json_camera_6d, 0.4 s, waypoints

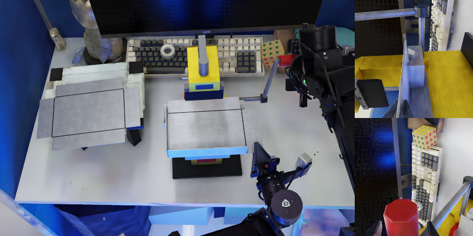R 257 -128 870, 2 -32 95, 6 95 32, 40. L 193 70 951, -21 -83 52, 6 52 85, 2. Camera 1011, -7 -52 -85
{"right": {"position": [0.257, -0.128, 0.870], "rotation": [0.998, -0.051, -0.042, 0.062, 0.945, 0.320], "gripper": 0.040}, "left": {"position": [0.193, 0.070, 0.951], "rotation": [0.976, -0.211, 0.059, 0.061, 0.521, 0.851], "gripper": 0.002}}

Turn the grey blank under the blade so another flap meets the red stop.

{"right": {"position": [0.257, -0.128, 0.870], "rotation": [0.998, -0.051, -0.042, 0.061, 0.945, 0.322], "gripper": 0.000}, "left": {"position": [0.194, 0.069, 0.950], "rotation": [0.977, -0.205, 0.054, 0.063, 0.522, 0.851], "gripper": 0.035}}
